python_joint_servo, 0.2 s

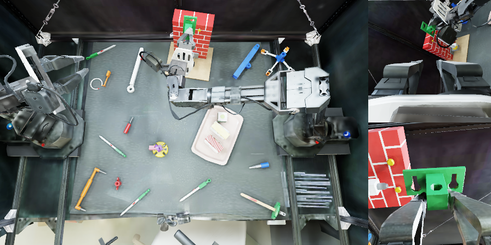R joints -7 28 -5 -88 92 27, 265 -38 270, 99 -15 -2, 1 -4 100, 22. L joints -26 -51 35 61 72 -10, 96 230 390, 57 -73 -37, -63 -11 -77, 20. Camera -165 -10 877, 23 -1 -97, -1 -100 1
right.servo_j([-0.118, 0.497, -0.091, -1.531, 1.610, 0.463])
right.gripper.move(0.022)
left.servo_j([-0.447, -0.896, 0.613, 1.067, 1.255, -0.169])
left.gripper.move(0.020)

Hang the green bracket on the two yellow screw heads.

right.servo_j([-0.117, 0.477, -0.093, -1.538, 1.613, 0.613])
right.gripper.move(0.000)
left.servo_j([-0.443, -0.872, 0.616, 1.073, 1.243, -0.163])
left.gripper.move(0.021)
